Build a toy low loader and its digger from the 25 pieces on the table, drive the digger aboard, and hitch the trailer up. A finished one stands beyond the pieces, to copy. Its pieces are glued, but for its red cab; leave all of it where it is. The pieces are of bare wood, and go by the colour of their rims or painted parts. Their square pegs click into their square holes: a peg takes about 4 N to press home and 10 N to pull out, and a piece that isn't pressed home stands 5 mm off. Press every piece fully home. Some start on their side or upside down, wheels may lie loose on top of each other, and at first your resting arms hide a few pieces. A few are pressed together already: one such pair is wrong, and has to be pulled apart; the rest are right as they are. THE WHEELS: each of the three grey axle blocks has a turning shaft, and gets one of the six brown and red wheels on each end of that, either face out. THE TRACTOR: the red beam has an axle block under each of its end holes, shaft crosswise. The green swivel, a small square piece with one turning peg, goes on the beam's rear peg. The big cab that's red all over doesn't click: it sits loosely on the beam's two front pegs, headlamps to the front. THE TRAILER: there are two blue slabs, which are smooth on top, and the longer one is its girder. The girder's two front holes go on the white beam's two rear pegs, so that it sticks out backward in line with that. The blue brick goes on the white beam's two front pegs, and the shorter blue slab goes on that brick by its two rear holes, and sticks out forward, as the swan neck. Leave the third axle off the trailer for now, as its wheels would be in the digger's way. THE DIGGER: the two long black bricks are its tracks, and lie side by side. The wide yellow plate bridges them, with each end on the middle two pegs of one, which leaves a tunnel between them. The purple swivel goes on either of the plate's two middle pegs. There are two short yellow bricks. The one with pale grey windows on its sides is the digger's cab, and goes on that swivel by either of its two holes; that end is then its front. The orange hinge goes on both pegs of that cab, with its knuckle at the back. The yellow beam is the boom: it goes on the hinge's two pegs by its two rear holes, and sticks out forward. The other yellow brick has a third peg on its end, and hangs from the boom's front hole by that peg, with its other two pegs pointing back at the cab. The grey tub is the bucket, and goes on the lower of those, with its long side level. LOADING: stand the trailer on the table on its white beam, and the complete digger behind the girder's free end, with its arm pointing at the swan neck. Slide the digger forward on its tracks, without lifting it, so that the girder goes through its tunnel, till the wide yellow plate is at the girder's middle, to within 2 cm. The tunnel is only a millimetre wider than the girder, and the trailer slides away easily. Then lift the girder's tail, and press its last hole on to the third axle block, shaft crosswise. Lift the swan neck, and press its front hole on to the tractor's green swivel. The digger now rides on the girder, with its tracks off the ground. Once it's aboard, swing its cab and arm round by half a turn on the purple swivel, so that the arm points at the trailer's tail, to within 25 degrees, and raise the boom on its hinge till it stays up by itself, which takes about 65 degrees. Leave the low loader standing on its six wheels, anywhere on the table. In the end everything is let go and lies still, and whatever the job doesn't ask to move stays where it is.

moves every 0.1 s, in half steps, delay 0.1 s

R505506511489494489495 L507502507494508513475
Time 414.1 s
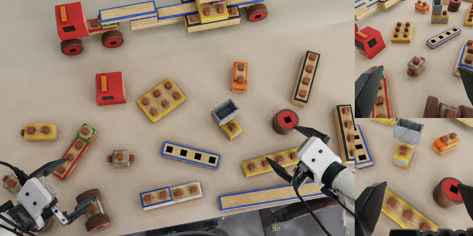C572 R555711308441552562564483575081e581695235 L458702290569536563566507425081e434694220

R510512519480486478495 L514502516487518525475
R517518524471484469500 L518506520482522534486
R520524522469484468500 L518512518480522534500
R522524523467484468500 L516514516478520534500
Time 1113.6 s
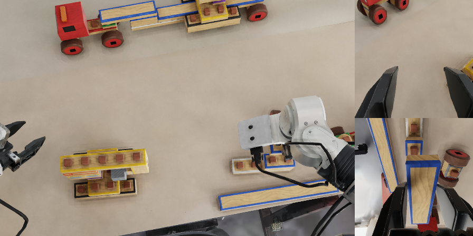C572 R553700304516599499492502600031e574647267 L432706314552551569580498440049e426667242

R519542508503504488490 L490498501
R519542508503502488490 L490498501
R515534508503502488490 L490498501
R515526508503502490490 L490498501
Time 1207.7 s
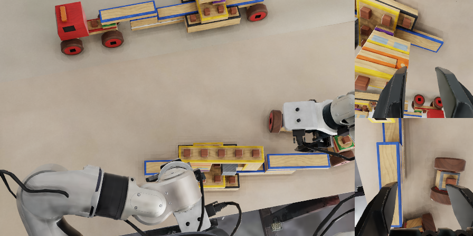C572 R561709314473596498500502600055e575654269 L497698290495597526408506460030e456644273

R515512548498516462500 L463468508500460484500
R514528550500514462500 L463474510500460486500
R516540552501514460500 L462476512502460486500e469484468
R516530534501510472500 L460482514502460486500e472484467
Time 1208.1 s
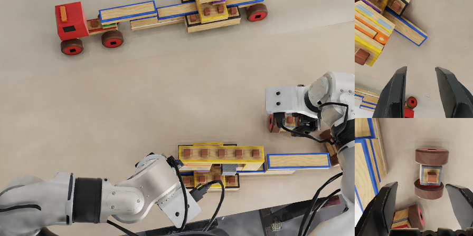C572 R561714322494600498507503600055e569655276 L489694291496597523423511438030e449643268

R518512516502508486500 L458488513500458486500
R516500504503504494500 L458496513499458488500
R510502501 L458494515501458488500
R508502501 L458496517501458488500
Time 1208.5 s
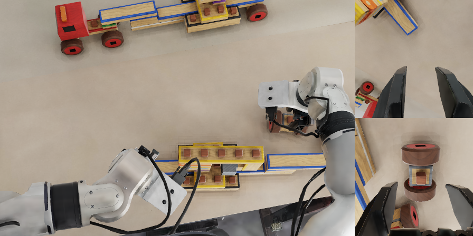C572 R562716324499600499510501599055e565656279 L480693291496598519442514419030e444642263

R506500501 L456496517501456488500
R506500501 L456496517501456488500
R506500501 L454496519501456488500
R506500501 L454496519501456488500
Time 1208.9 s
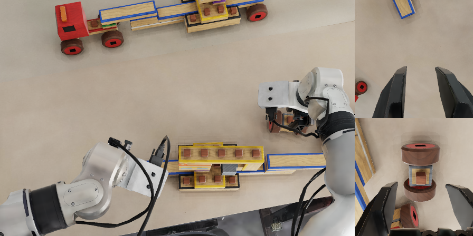C572 R562716324499600499510501599055e565656279 L471693292498599516467515407030e439643259

R506500501 L454496519501458488500e487498476
R506500501 L454496519501456488500e488496479
R506500501 L454496519501456490500
L454498519501456490500
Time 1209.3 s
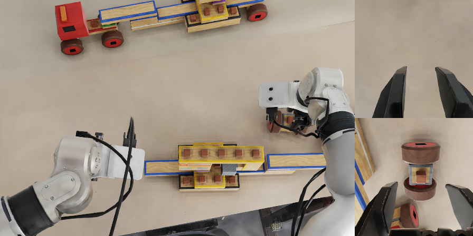C572 R562716324500600499510501599055e565656279 L463693293501599513494513401030e436644255

L451496521503456490500
L450498518501456490500
L450498518501456490500
L450500518501456490500
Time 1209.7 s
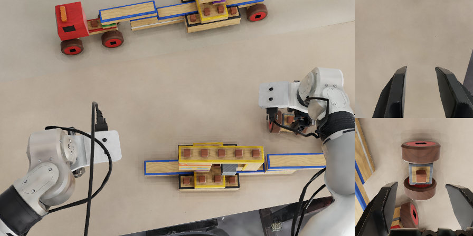C572 R563716324501600499510501599055e565656279 L455694295504599512521511403030e435645252

L449502520503456492500
L447506520503456492500
L447508520503456492500
L447514520503456492500
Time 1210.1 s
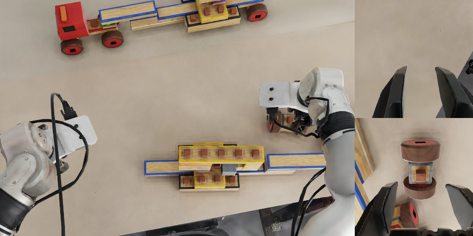C572 R563716324501600499510501599055e565656279 L446696296507599510547506412030e433647252

L447516520503456492500
L449522520503458492500
L453520521503462494500
L464516520504470496500
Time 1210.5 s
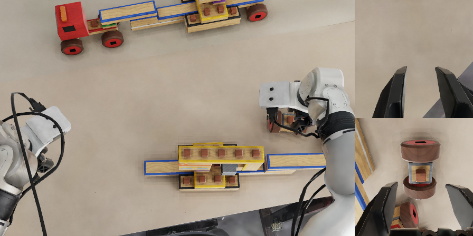C572 R563716324501600499510501599055e565656279 L438701297510599509568500427030e432650252

L472510519506476499500
L478510518506482499500
L482508518506486499500
L484504516506490501500
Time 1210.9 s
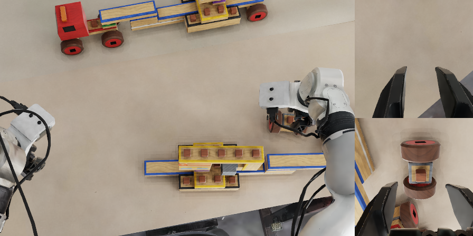C572 R563716324501600499510501599055e565656279 L434705297511599509577497436030e432652253

L486502517506492501500
L486504517506490501500
L486504517506490501500
L488502515506492501500
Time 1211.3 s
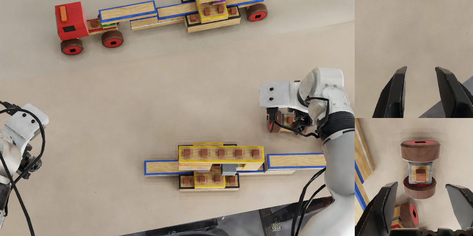C572 R563716324501600499510501599055e565656279 L432707298512599510581496441030e432653254

L492498515506496503500
L496494514508500503500
L498492514508500503500
L499494512506500503500
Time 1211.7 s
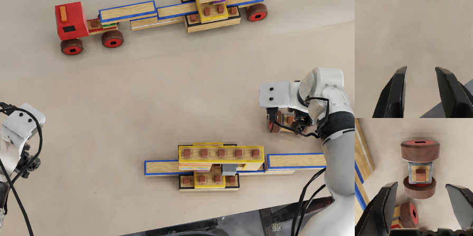C572 R563716324501600499510501599055e565656279 L431707298512599511582496443030e432653254

L499494512506502505500
L499494512506502505500
L497494512506500505500
L497494512
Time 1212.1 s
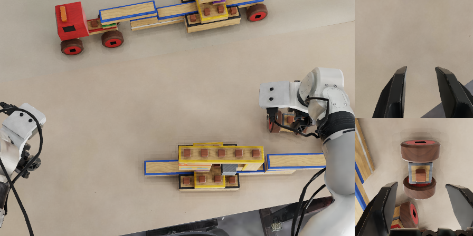C572 R563716324501600499510501599055e565656279 L431707298512599511582497443030e432653254

L497494512
L499492512
L499494512
L499494508
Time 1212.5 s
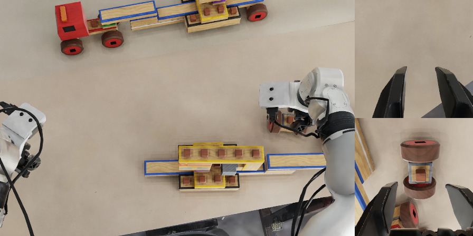C572 R563716324501600499510501599055e565656279 L431707299511599511582497443030e432653254

L499494508
L499494508
L499494508
L499494508
L499494508
L499494508
L499496506
L498496504
hold
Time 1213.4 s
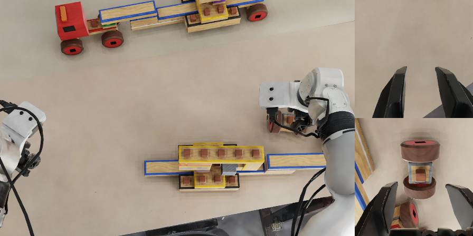C572 R563716324501600499510501599055e565657279 L431707300510599513582499443030e432653254

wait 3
R500516500
R498534500502502500500
R498544500
R498544500502500502500
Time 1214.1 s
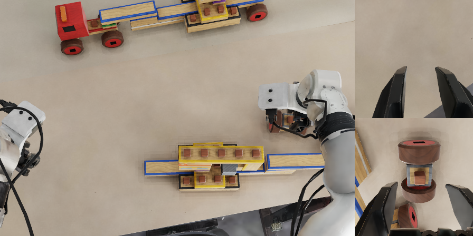C572 R563720324502600500511500599055e565658280 L431706300510599513582499443030e432653254

R496540500
R498534500
R496524500
R498518500
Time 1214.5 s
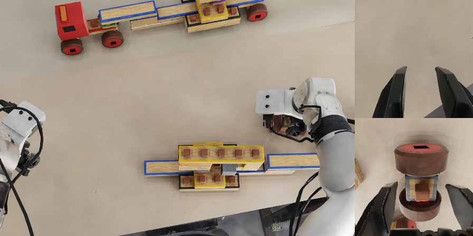C572 R563726324502600500510499599055e565661280 L431706300510599513582499443030e432653254

R498510500500502502460
R500506498500502502460
R498504496500500502460
R498504496500500502469
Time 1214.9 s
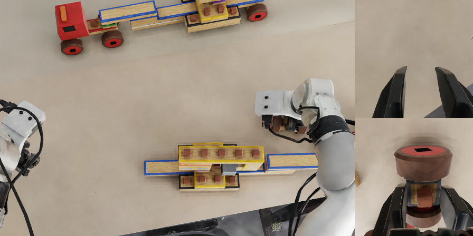C572 R563727325502600501510499599031e564662281 L431706300510599513582499443030e432653254

R498504496498500502469
R500504496498500502469
R500496496
R498488496
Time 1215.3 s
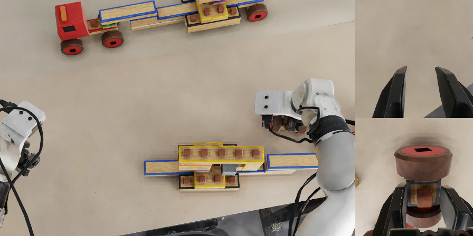C572 R563727325502600501510498599031e565661280 L431706300510599513582499443030e432653254

R500462496
R500440496
R503456494
R503486492
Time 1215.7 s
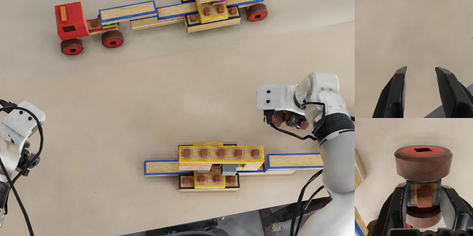C572 R562718325500600502510498599031e565658279 L431706300510599513582499443030e432653254

R503502492
R502502496
R502502496
R502502496
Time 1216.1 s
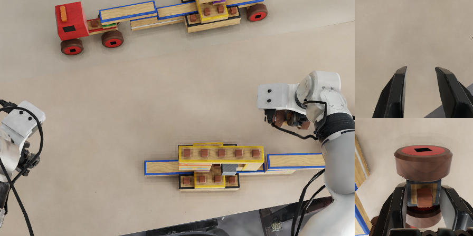C572 R562718325501600501510499599031e565657279 L431706300510599513582499443030e432653254

R502502496
R502502496
R502502496
R504502496
R504502496
R502502498
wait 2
R475492507504494502490
R448484518510486503490
R425476526513480506490
R443482520509484505490
R446482518509484505490
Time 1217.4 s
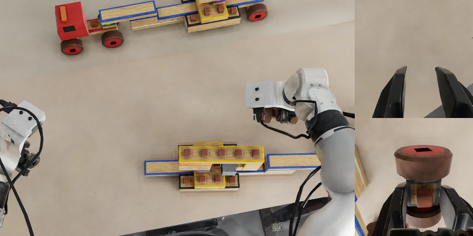C572 R553715328498600506502494600031e563656280 L431706300510599513582499443030e432653254

R435478523511482505490
R420472527515478506490
R443478520512484503490
R444476514512484503490
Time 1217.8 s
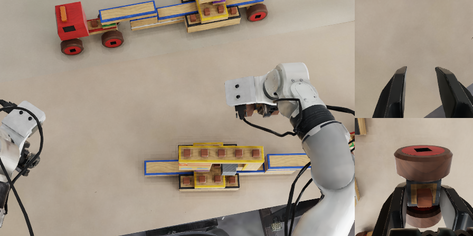C572 R543712331495599512491487599031e559654282 L431706300510599513582499443030e432653254

R434472515514480504490
R420466515515476506490
R442474512512484503490
R443470510514482504490
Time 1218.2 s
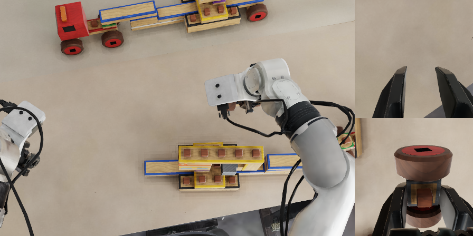C572 R532708333492598518481480596031e556653283 L431706300510599513582499443030e432653254

R434464511516478502490
R428462510518474502490
R428458510520472502490
R428454510524468501490
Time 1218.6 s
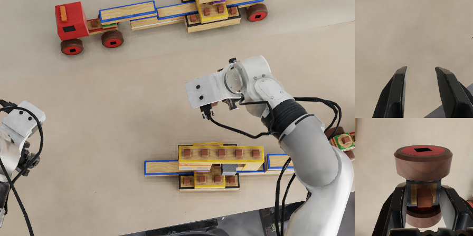C572 R522703335489596526469472591031e552650283 L431706300510599513582499443030e432653254

R443462508520474502490
R447460504520472500490
R443456504522468499490
R434452499523460497490
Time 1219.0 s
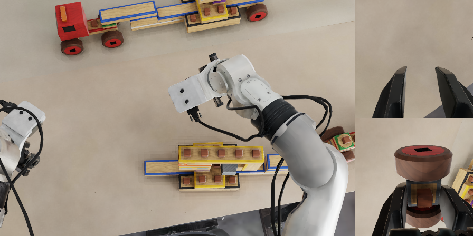C572 R513696336485592535454462580031e549648283 L431706300510599513582499443030e432653254

R436456495521458494490
R435462485517456494490
R432466476515456496490
R428476464508456497490
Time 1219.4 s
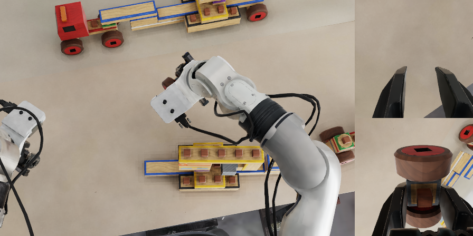C572 R502691333479589540434457561031e545646282 L431706300510599513582499443030e432653254

R424482457504456498490
R440488463502466500490
R444486461500470502490
R441484455500470504490
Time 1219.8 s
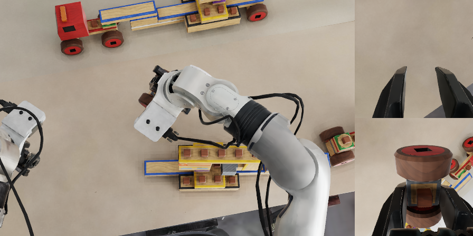C572 R492689327472589535422458545031e541645282 L431706300510599513582499443030e432653254

R439486451500470504490
R440488447498470504490
R436490440497468506490
R440490441495468506490
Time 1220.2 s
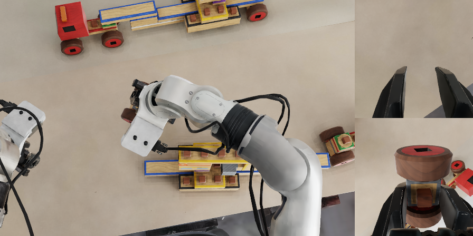C572 R482689318466590528415458530031e538644282 L431706300510599513582499443030e432653254

R443492437495468506490
R443494431495466507490
R449494434495470507490
R456506429498468504490
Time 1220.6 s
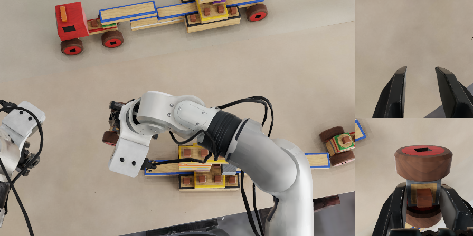C572 R474689308460589519411457516031e534644282 L431706300510599513582499443030e432653254

R460516425498464502490
R469518434500468500490
R485532440500472496490
R498548443501474490490
